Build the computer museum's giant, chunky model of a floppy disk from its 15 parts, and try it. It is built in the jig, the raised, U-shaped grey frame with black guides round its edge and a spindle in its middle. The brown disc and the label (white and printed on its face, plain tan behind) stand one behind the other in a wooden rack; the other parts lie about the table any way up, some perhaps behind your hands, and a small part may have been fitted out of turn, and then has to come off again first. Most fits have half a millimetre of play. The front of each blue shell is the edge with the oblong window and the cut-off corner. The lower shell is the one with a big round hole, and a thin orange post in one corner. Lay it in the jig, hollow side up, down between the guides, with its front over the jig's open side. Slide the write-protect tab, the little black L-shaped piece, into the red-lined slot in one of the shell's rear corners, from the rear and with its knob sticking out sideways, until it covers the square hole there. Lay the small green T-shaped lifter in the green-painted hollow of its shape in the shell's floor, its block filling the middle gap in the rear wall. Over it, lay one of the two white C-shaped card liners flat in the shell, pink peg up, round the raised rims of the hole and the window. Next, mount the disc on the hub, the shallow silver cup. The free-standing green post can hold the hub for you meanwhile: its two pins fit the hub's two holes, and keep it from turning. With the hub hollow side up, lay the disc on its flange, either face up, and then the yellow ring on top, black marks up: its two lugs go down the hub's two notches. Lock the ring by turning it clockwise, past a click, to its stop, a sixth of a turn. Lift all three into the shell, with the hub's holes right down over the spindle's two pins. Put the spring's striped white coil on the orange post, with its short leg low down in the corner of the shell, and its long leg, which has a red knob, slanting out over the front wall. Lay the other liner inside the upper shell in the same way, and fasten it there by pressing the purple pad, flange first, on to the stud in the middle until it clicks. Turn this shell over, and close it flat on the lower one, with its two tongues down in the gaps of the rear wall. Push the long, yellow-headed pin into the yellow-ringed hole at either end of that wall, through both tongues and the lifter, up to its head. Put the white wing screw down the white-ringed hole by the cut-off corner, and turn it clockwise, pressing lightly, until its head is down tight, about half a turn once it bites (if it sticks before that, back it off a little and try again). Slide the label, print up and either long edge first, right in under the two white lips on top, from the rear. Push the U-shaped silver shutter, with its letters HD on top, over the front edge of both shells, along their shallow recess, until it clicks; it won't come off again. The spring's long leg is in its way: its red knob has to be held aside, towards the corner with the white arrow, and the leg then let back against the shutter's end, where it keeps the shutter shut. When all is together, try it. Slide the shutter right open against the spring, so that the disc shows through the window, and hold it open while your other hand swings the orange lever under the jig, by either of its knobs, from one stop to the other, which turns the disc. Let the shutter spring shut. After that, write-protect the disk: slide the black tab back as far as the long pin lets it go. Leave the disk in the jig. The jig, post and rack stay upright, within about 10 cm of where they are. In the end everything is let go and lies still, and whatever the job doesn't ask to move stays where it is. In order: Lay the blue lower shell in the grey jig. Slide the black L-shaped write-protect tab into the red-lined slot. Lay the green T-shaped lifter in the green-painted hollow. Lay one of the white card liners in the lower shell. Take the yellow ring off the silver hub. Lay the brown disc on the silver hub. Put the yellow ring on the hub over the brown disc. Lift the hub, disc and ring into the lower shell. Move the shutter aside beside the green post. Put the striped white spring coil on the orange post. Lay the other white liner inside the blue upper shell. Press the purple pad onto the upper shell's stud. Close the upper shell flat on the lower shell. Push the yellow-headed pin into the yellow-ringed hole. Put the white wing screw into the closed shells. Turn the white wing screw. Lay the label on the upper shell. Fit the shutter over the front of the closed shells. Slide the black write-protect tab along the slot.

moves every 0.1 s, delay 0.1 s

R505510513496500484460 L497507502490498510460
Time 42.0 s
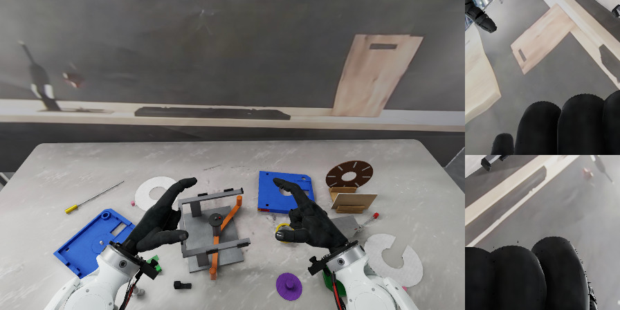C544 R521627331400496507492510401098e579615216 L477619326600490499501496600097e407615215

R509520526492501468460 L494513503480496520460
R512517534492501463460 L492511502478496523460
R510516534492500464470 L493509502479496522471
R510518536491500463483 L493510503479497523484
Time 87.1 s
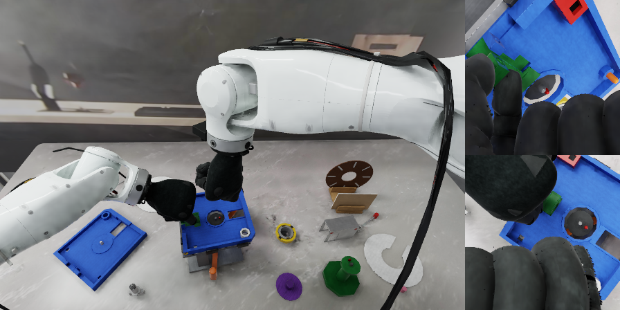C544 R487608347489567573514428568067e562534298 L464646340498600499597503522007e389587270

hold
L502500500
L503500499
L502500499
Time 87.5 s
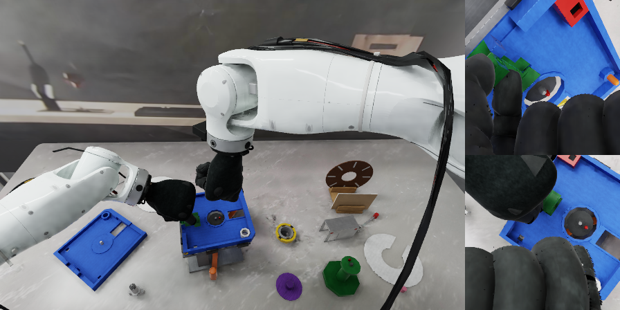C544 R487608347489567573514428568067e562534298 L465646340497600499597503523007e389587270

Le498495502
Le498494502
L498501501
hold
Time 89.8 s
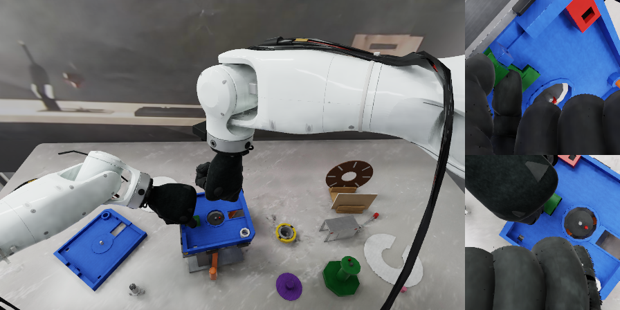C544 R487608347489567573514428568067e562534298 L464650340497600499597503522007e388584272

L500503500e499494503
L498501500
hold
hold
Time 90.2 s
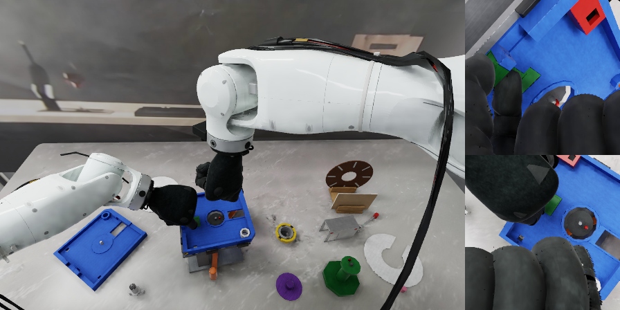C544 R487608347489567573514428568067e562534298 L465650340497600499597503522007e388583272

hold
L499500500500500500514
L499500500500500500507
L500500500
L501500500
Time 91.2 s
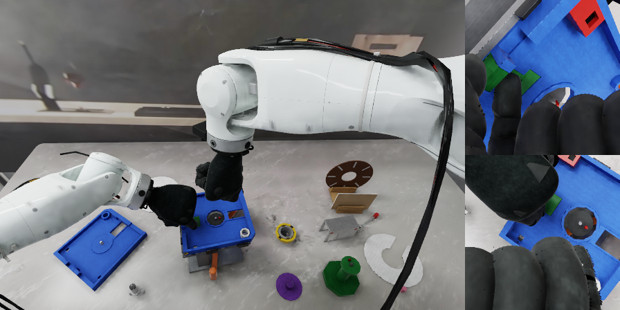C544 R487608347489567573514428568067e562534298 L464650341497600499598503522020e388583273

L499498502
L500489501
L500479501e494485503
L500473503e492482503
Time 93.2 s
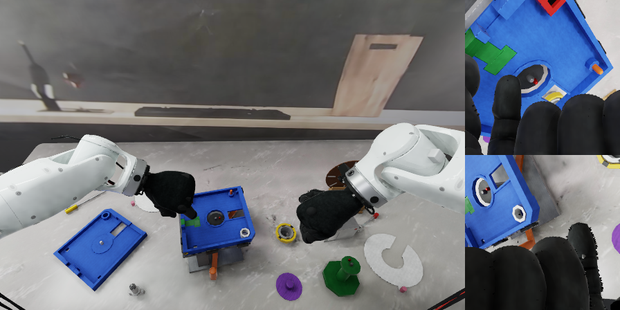C544 R546628328516594530593476527029e613551261 L464640341497600499598504522020e386577274

R565528477487531510500
R566530477487531510500
R566531477487531510500
R566535477486531510500
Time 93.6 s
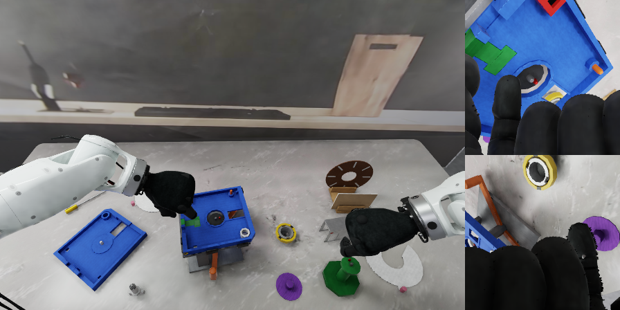C544 R574639319506600504598495481029e619554243 L464640341497600499598504522020e386577274

R565537477486531510500
R563540477486530509500
R563543477486530509500
R549547480489524507500
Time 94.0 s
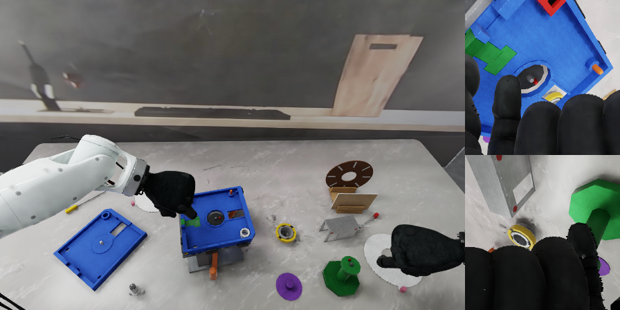C544 R595651313490599489584502446029e620556239 L464640341497600499598504522020e386577274

R537550483491517504500
R518532488494507501500
R509514492497501499500e499509500
R502502498e500504495
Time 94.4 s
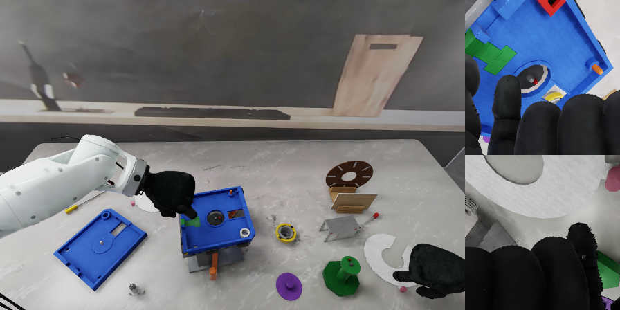C544 R607666308482597482572500430029e618561245 L464640341497600499598504522020e386577274

hold
hold
hold
hold
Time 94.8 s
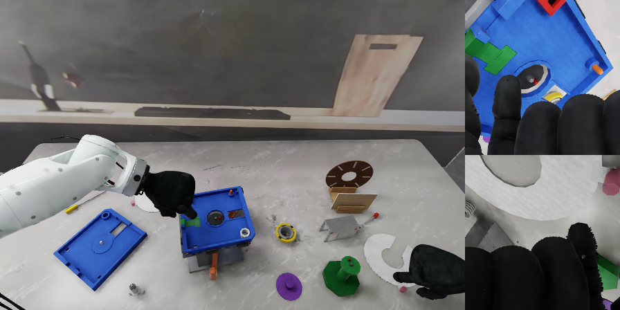C544 R607666308482597482572501430029e618563244 L464640341497600499598504522020e386577274

hold
hold
hold
hold
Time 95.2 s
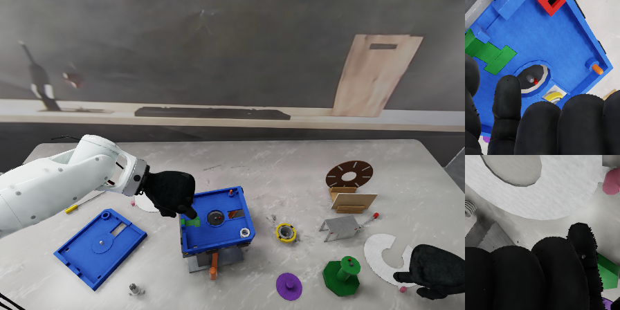C544 R607666308481597482572501430029e618563245 L464639341497600499598504522020e386577274

hold
R499508501
R499515502500501500500
R498515501
R500513499
R500511500
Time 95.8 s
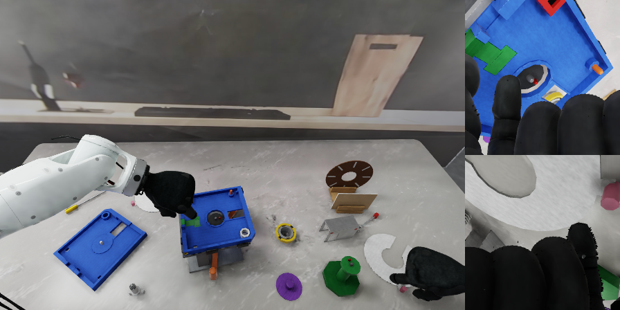C544 R607671308481597482571501429029e617566247 L464639341497600499598504522020e386577274

R499510500
R499509499
R500506499
R498504499500500500492
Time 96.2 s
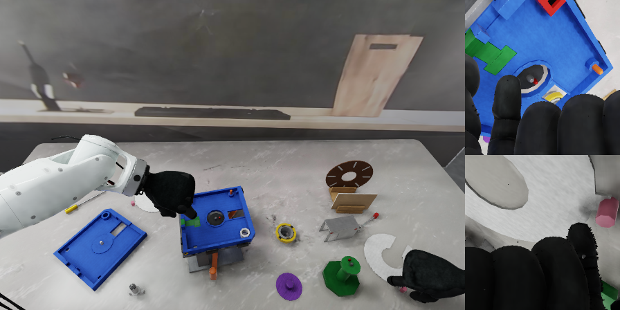C544 R607674308481597482571501430029e616568249 L464639341497600499598504522020e386577274

R497503499500500500492
R495503497500500500488
R494503497500500500491
R496502498500500501484
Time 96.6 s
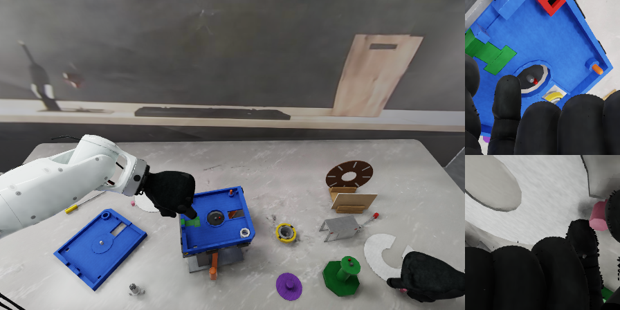C544 R606675307482597482571500430013e616568249 L464639341497600499598504522020e386577274

R498501499500500501489
R500501500500500500495
R500501500500500500495
R500501500500500500495
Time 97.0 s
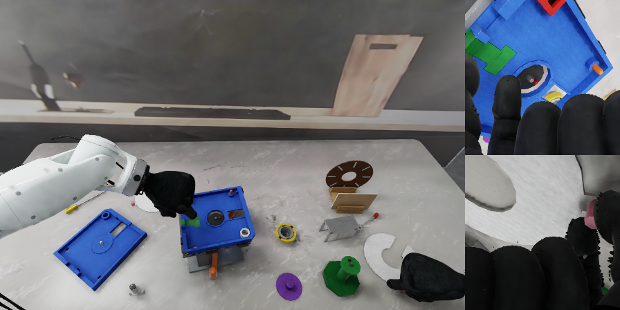C544 R606675307481597482571501430009e616568249 L464639341497600499598504522021e386577274

R499501500
hold
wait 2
R499485501 L485495502501486494540
R499470501 L469489505502473488540
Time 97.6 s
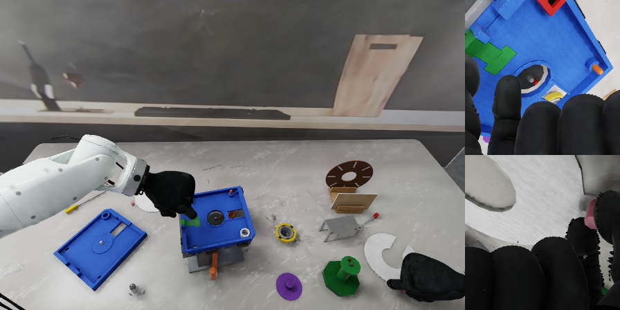C544 R606674306482596481571500430009e617566246 L464638342501600500596499529041e383576270

R489449511501504500495 L456489505502468487526
R478436520501506501495 L459488503502469487511
R462432526503506502495 L459488502501469487505
R454436526503506501495 L459488502501469487500
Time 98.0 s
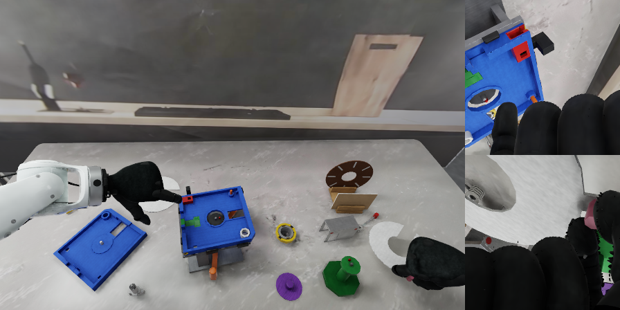C544 R600653311481596482565498424009e620556235 L446632346520598507570480569068e373572253

R445442523502505501495 L458489503501469487500
R441447522502505501495 L459489502501469487500
R437454519502504501495 L459489502501468487500
R435458518502504501495 L461489502501469487500
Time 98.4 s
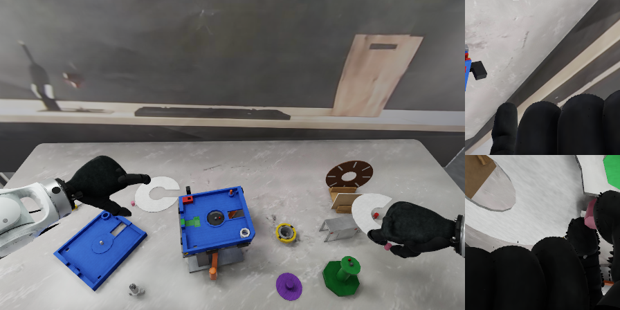C544 R578634320479596484557499418009e620552229 L429626349533592523525468591068e368563241

R432463516501505501495 L464489502502469487500
R429467515501504501495 L465490502502469487500
R427472514501503500495 L482496499500483492500
R427475513501504500495 L497500498500497498500
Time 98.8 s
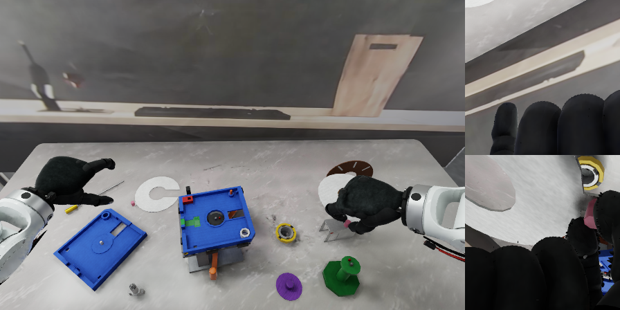C544 R552622326477596486549499413009e619554237 L416621350536585538483466592068e367558237

R425480511501504501495 L501501499
R425485510501504501495e483523555
R425491509501504500495e475530560 L499502499
R424496507501505501495
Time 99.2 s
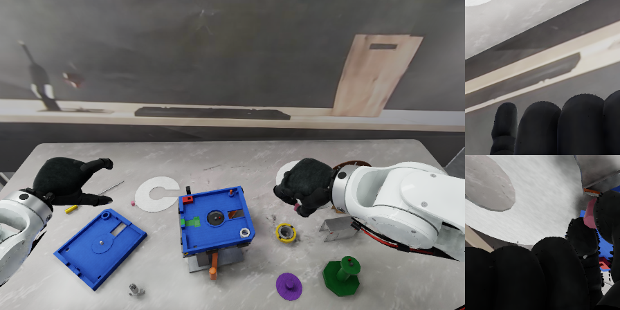C544 R523616332477597489541499409009e612560258 L416621350537585538484465592068e367558237

R424503505500505501495
R425508505500505501495
R429518502500506500495
R431526500499507500495
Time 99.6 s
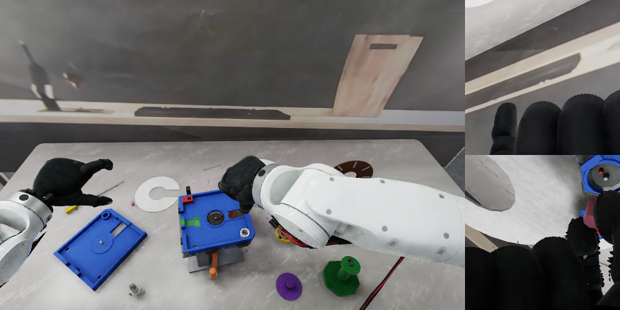C544 R493619334475596492533501405009e593571280 L416622350537585538484465592068e367558237

R438539496499507500495e436535527
R445547494499508500495e439540513
R463555490498507500495
R478554492499504499495
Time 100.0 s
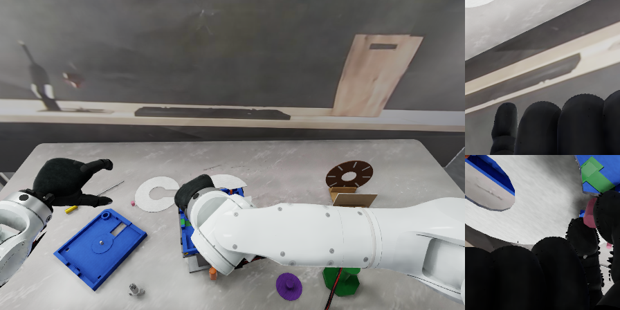C544 R470636332473596494523500403009e572583289 L416622350536585538484465592068e367558237

R493534496
R498512499e496511495
R500499503e500505497
hold
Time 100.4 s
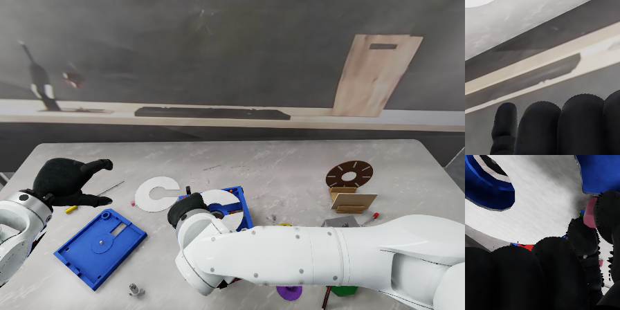C544 R468644331475596494521499402009e566589288 L416622350536585538484465592068e367558237

hold
hold
R500503500499501501495
R500506499
R501507498
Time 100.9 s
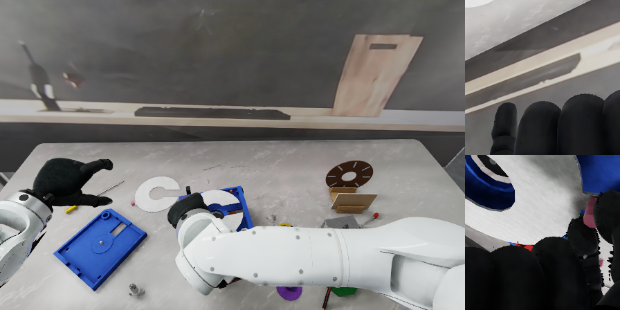C544 R468645331474596493521499402009e566590287 L416622350536585538484465592068e367558237

R501507499
R500508500e500513491
R501508500e500515489
R500505498
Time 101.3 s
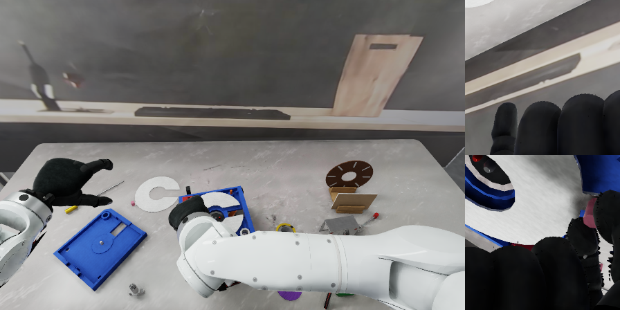C544 R468648331474596493521499402009e566592285 L416622350536585538484465592068e367558237

R500502500
hold
hold
hold
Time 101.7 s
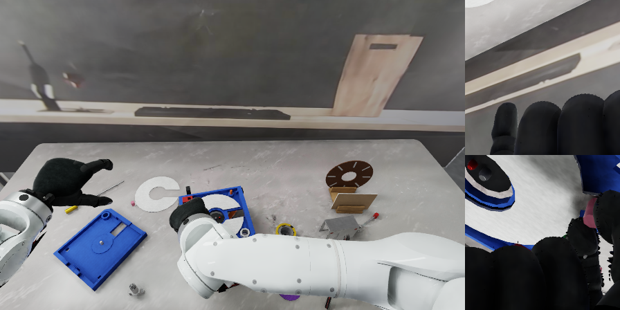C544 R469648331474596493520498402009e566594284 L416622350536585538484465592068e367558237

hold
R500501499
R500503499
R500503499
R500502499
hold
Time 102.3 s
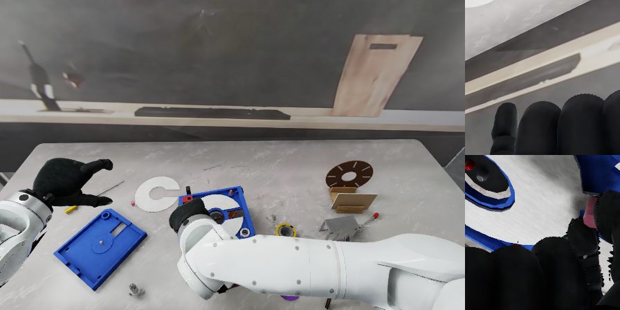C544 R468649330473596493520499402009e566595284 L416622350536585538484465592068e367558237

hold
R501502499
R501502499
R501502499
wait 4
R501501499
R501501499
hold
hold
hold
R500500500500500500514
R500500500500500500508
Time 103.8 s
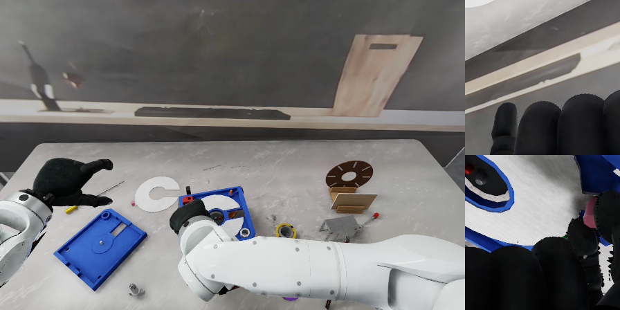C544 R469649330473596493520499402009e566595284 L416622350536585538484465592068e367557237

hold
hold
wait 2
R501499500500500500507
R501499500500500500507
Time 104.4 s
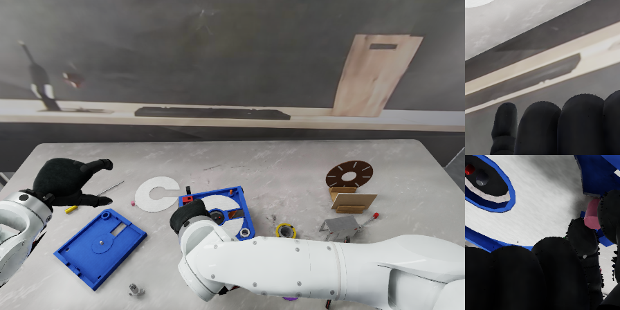C544 R469649330473596493520499402013e566595284 L416622350536585538484465592068e367557237

R501499500
R501498501
R501488501
R501478501e502499500
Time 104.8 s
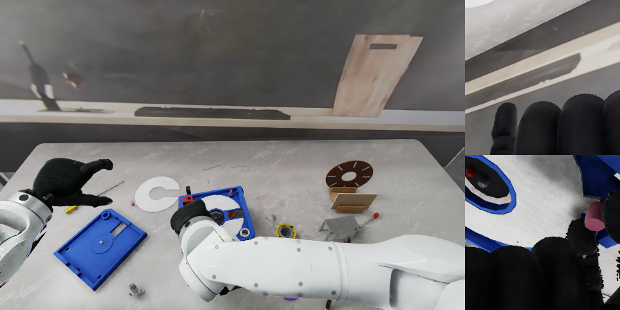C544 R470649329474596492520497402016e567594284 L416622350536585538484465592068e367557237

R499471503e502499501
R498471502
R499481503
R499490505
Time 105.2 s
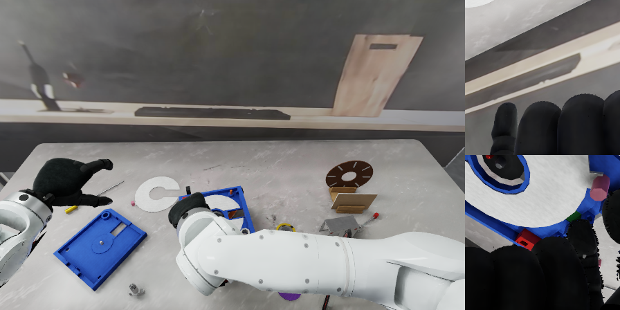C544 R469640329474596492520498402017e567593284 L416622350536585538484465592068e367557237

R500497503
R500497503
R500497503
R500497503
R500497503
R500498502
hold
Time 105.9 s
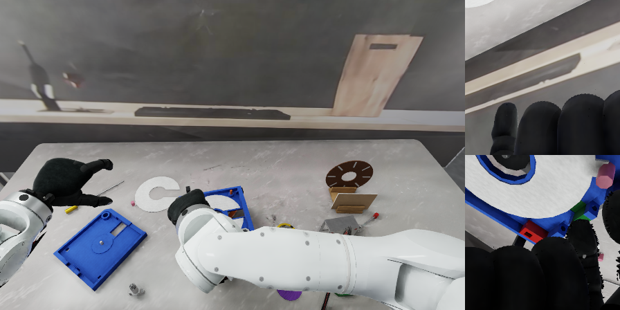C544 R469639330474596493520498402017e568593285 L416622350536585538484465592068e367557237

hold
hold
R529494506500506495540
R557488512500512490540
R568486515500514489531
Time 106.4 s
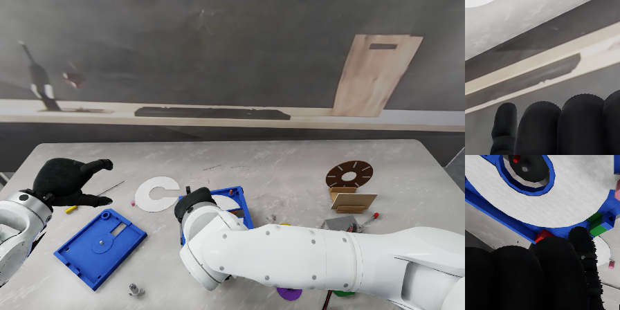C544 R481637332480598495511497401054e572590284 L416622350536585538484465592068e367557237

R567488513500514489516e529490492
R568496513500514489507e528497486
R568505511499514490500
R568517512499514490500
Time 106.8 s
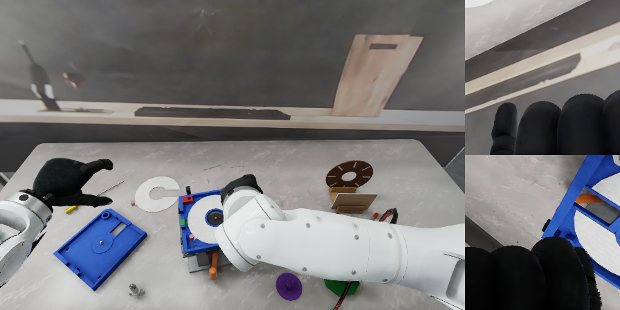C544 R509635338495600497490497401069e584586282 L416622350536585538484465592068e367557237

R566524512500513490500
R561537510499513490500
R557547509498512490500e506518482
R543553506498509492500e498526481
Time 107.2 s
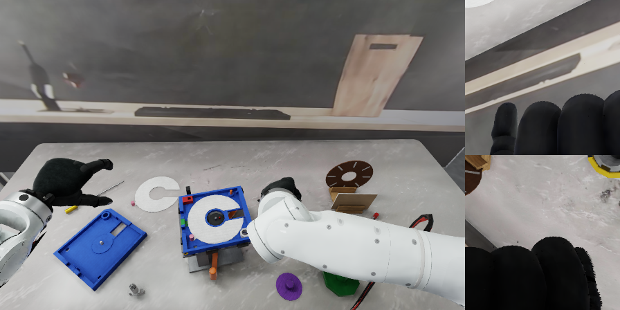C544 R533647344508600498473500404069e590587276 L416622350536585538484465592068e367557237

R531557501498508495500
R514536498499504498500
R505514497
R499502499
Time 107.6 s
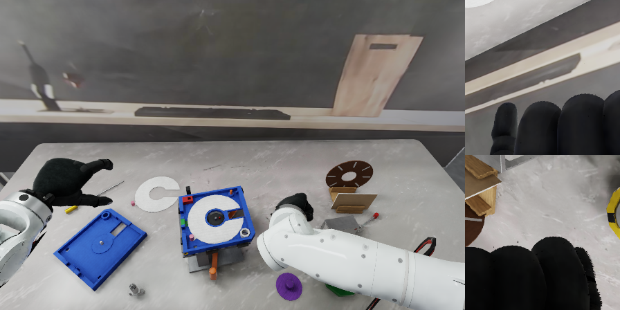C544 R541661344512599496467500406069e588593272 L416622350536585538484465592068e367557237

R499502499
R499502499
R499502499
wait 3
R500509500
R499516500499499500500
R500517498
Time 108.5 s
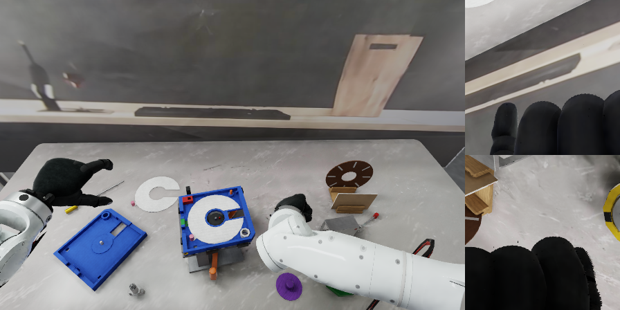C544 R541664345512599496467500405069e587594272 L416622350536585538484465592068e367557237

R500514499e494512493
R500512499e494513491
R500511498
R501509499
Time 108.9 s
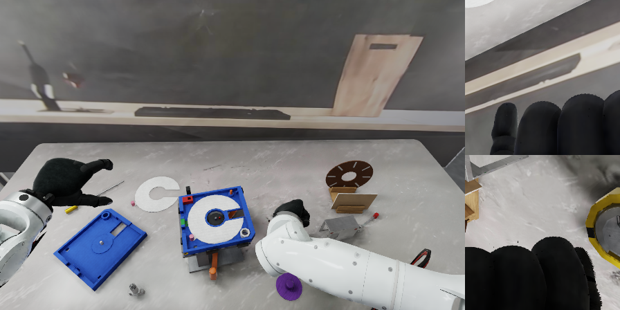C544 R541669344512599495468500405069e586598270 L416622350536585538484465592068e367557237

R501506500
R499504501500500500494
R496502502500500500494
R495502503500500500490e493508497
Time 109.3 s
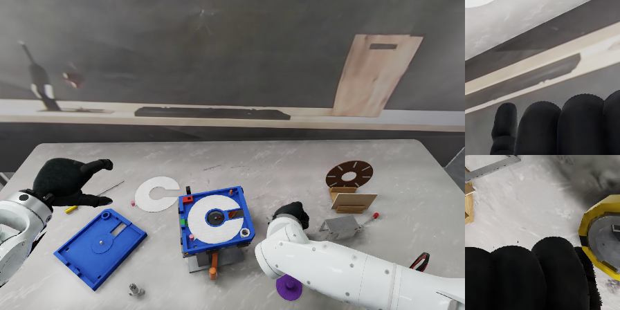C544 R540671345512599495468500405065e584599269 L416622350536585538484465592068e367557237

R496501503500500500493e492509496
R498502500499501500485
R500501500499501500488
R500500500499500500491
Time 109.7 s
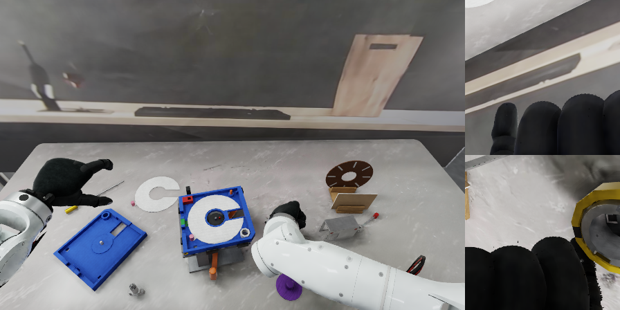C544 R539671345512599495468500405056e583601268 L416622350536585538484465592068e367557237

R500500500500500500491
R500500500500500500491
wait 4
R500487500
R500474500
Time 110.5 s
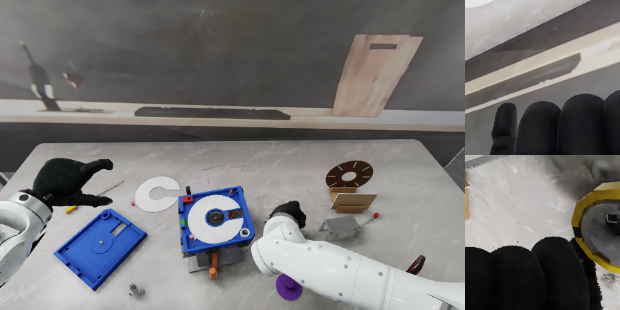C544 R539670345513599494467498405056e585599268 L416622350536585538484465592068e367557237

R509458494501492500490
R517449487501484500490
R526448478501478501490
R527448475501475502490e558455456
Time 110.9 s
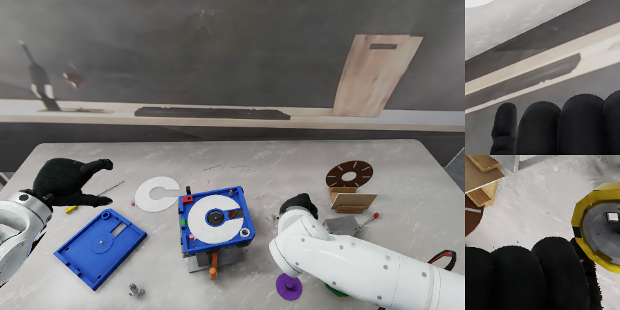C544 R545653340513599496487498401056e599588260 L416622350536585538484465592068e367557237

R535454469501473501490e556443444
R538460465501471500490
R544476461501469499490
R545488459500466500490
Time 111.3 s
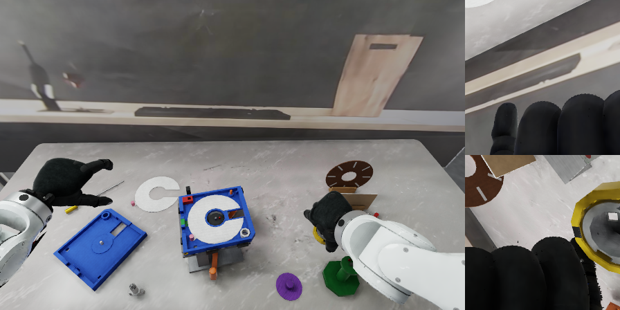C544 R560638327512599504530500404056e617566241 L416622350536585538484465592068e367557237

R538510465499475499490
R530525476499483499490
R515520486498492500490
R509508495
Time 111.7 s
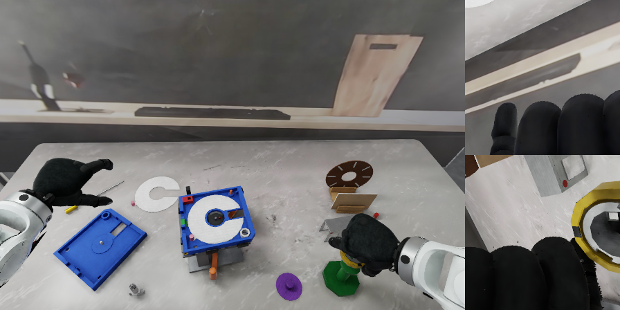C544 R571643316511599506555499416056e620550229 L416622350536585538484465592068e367557237

hold
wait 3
R499503500
R499506501501499501490
R499506501
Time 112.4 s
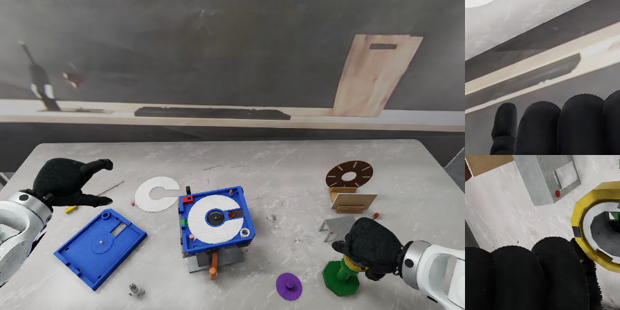C544 R571644316511599506555499416056e620550229 L416622350536585538484465592068e367557237

R500503500
hold
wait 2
R499503500
R499505500
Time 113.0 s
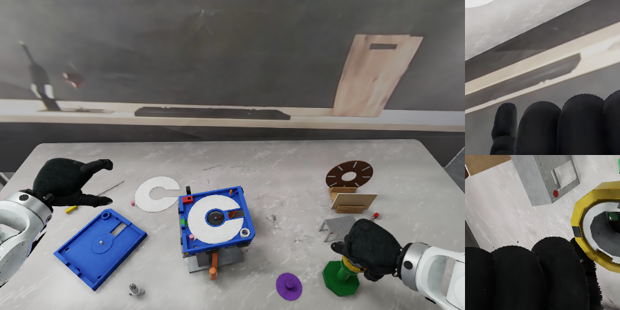C544 R571645317510599507555500417056e620551230 L416622350536585538484465592068e367557237

R500507500
R501507500
R500505500
R500502500
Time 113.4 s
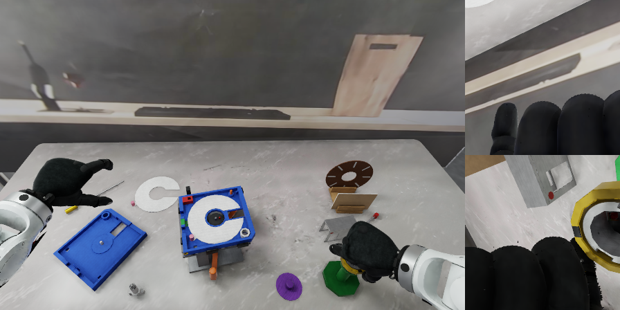C544 R571648316510599507555500417056e620552230 L416622350536585538484465592068e367557237

hold
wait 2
R500500500500491500490
R500501501500483500490
R501500502500482500490
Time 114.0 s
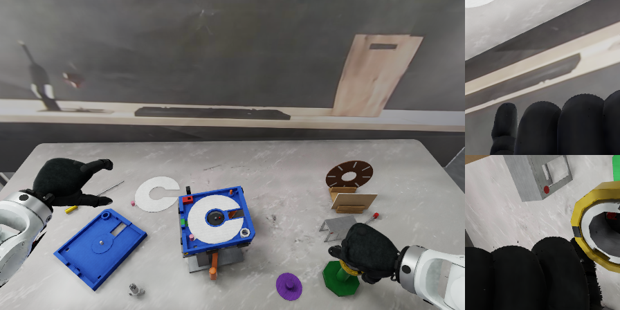C544 R570648316509599508565500424056e620553231 L416622350536585538484465592068e367557237

R501500502500482500490
R501500502500482499490
R502500503499482499490
R501500503499482500490
